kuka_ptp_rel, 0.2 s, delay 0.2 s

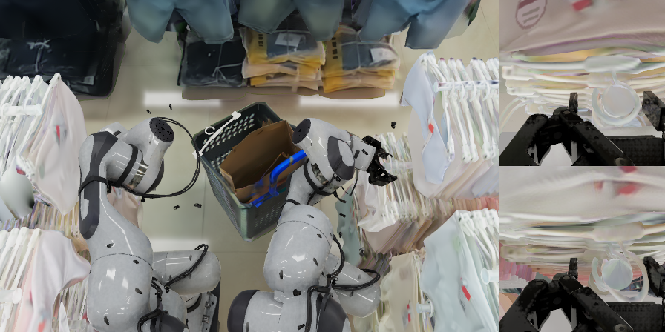R joints -29 -50 24 -163 -40 124 94, 314 -390 953, 5 -80 -60, 100 7 -1, 67. L joints 5 -55 10 -162 55 107 -102, 252 443 960, -4 70 -71, -100 -6 0, 66. Camera -256 -22 1996, 48 3 -88, 3 -100 -1

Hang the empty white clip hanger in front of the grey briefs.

R: PTP_REL {A1 3.23, A2 -0.55, A3 2.11, A4 1.84, A5 3.86, A6 -4.10, A7 0.13}
R: GRIP(66.3)
L: PTP_REL {A1 -2.08, A2 -0.40, A3 -3.37, A4 1.03, A5 -3.59, A6 -3.24, A7 -1.00}
L: GRIP(65.9)
